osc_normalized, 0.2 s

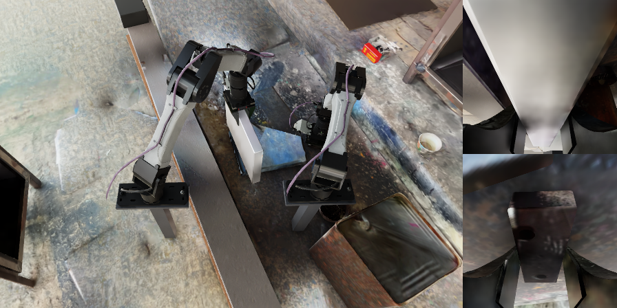R 353 -409 90, 1 -4 -100, 96 -28 2, 47. L 301 -33 351, -9 -5 -99, 30 -95 2, 33. Camera -387 54 1296, 50 -4 -86, -3 -100 3

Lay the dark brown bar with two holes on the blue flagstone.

[0.006, -0.004, 0.121, -0.005, -0.007, 0.001, 0.91, 0.000, 0.000, 0.000, 0.000, 0.000, 0.000, 1.00]
